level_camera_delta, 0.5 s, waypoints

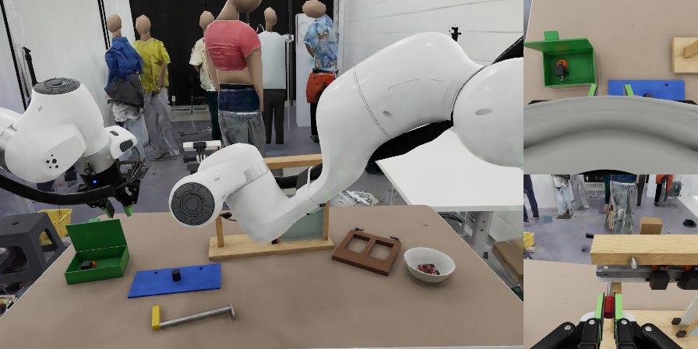R -150 350 793, -10 34 94, 99 1 10, 14. L -356 367 726, -4 90 43, 99 0 10, 38. Camera 581, -2 37 93, 100 4 0

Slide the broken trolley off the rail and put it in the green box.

R549399497448474487486 L604533544549494504499
